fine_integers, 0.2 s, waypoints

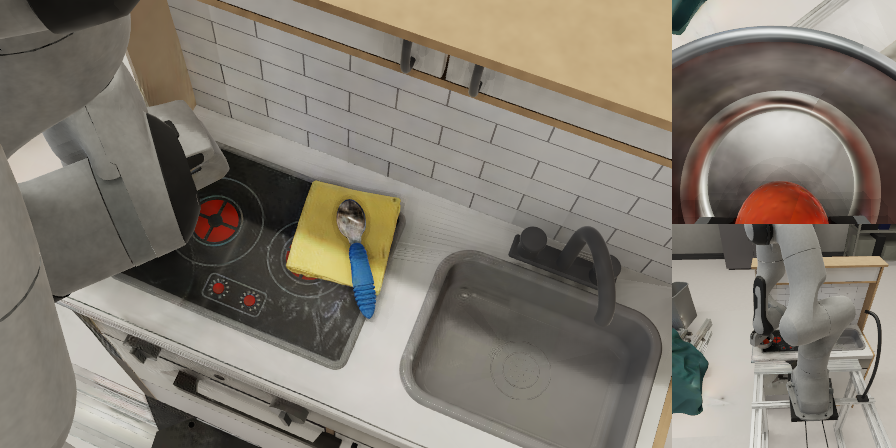R 330 190 28, 0 0 -100, 80 -60 0, 39. Camera 57 -149 886, 37 16 -91, 39 -92 0
32959,18988,2843,-28073,-14067,-40,3874

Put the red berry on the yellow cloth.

32886,18776,5862,-28157,-13924,46,3449
